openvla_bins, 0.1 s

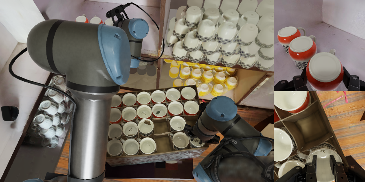R 253 205 812, 5 50 86, 92 32 -24, 31. L -132 -327 986, -46 -31 83, 80 -55 24, 70. Camera 756, -6 -45 -89

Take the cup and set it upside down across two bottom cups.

126 117 110 129 128 130 209 130 130 125 129 129 129 231
